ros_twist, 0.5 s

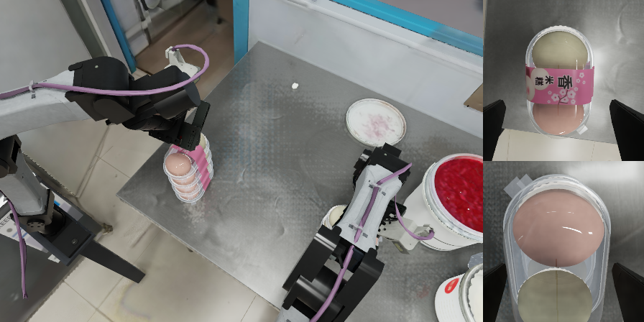R 409 -365 85, -11 -41 -91, -98 20 2, 87. L 315 76 259, 60 10 -79, 15 -99 -1, 87. Camera 63 -255 823, 41 27 -87, 55 -83 0

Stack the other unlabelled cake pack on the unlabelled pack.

right_twist: {linear: {x: 0.008, y: -0.001, z: 0.047}, angular: {x: 0.00, y: 0.00, z: 0.00}}
right_gripper: {position: 0.087}
left_twist: {linear: {x: 0.000, y: 0.000, z: 0.000}, angular: {x: 0.00, y: 0.00, z: 0.00}}
left_gripper: {position: 0.087}
